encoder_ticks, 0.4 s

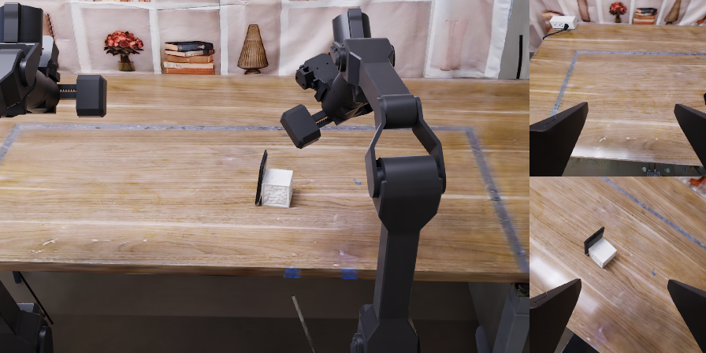R joints 6 92 86 -47 -10 -28, 415 -178 220, 57 23 -79, 55 -82 16, 86. L joints 0 69 74 -44 0 0, 351 253 292, 78 1 -62, 1 -100 0, 86. Camera -656 -101 855, 82 2 -57, 2 -100 0
2119,3090,3025,1509,1938,1728,86,2049,2834,2895,1548,2042,2043,86

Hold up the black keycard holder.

2134,3146,3066,1498,1918,1665,86,2049,2834,2895,1548,2042,2043,86
